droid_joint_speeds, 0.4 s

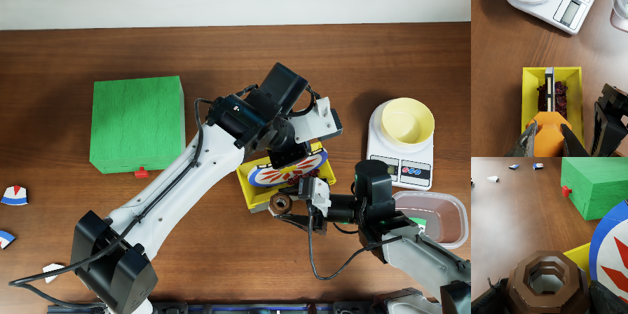R joints 12 77 19 18 -61 -36, 220 -47 117, 16 94 -31, 98 -18 -1, 47. L joints -41 103 96 -53 18 32, 312 -79 216, 16 -54 -83, -97 -26 -1, 18. Camera 28 40 906, 35 1 -94, -1 -100 -1

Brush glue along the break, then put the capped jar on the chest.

[0.00, 0.00, 0.00, 0.00, 0.00, 0.00, 0.62, -0.03, 0.07, 0.09, 0.01, 0.00, 0.00, 0.95]
